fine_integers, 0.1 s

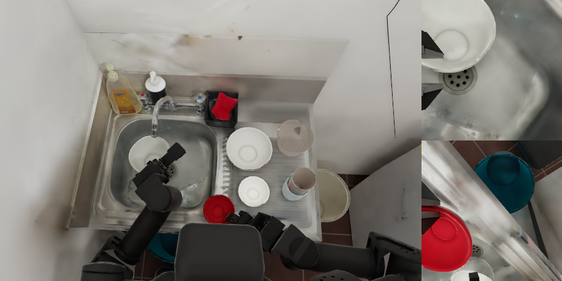R 250 -47 201, 33 45 -83, 47 69 55, 7. L 428 204 125, 39 -3 -92, -64 -73 -24, 31. Camera 43 15 1332, 39 2 -92, 6 -100 1
25040,-4680,20142,8444,27122,8118,747,42778,20418,12492,-27613,10974,-5740,3083

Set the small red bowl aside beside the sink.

25251,-4681,19630,8618,27645,7070,0,42783,20415,12500,-27595,10996,-5738,3194
